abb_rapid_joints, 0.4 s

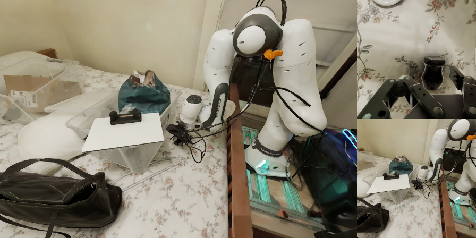R joints 2 32 -14 -147 -41 190 139, 437 -42 6, 15 -4 -99, 94 -29 16, 63. Camera 331 547 698, 16 -75 -65, -96 -27 8
MoveAbsJ [2.4,32.2,-14.5,-146.8,-40.6,189.7,139.5], vmax, fine, tool0;
g_MoveTo 62.9;

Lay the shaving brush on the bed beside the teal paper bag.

MoveAbsJ [4.4,32.0,-16.1,-147.3,-40.1,190.4,139.7], vmax, fine, tool0;
g_MoveTo 62.5;
